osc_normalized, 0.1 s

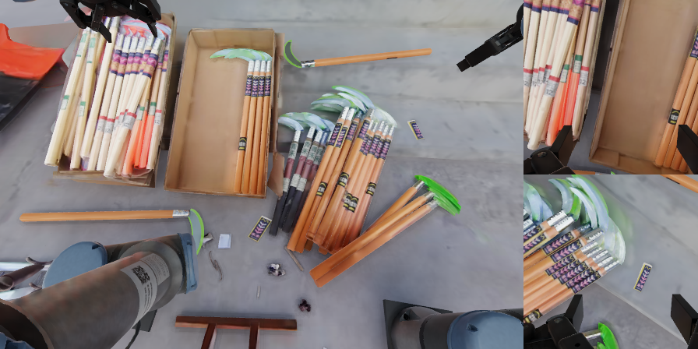R 553 -376 431, 45 9 -89, 60 -77 23, 76. L 436 363 477, 39 10 -92, 31 -95 3, 88. Camera -22 16 738, 53 9 -84, 16 -99 0

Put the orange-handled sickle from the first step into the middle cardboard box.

[0.162, 0.049, -0.061, -0.051, 0.003, 0.155, -0.58, 0.076, -0.066, -0.012, -0.015, 0.035, 0.089, -1.00]
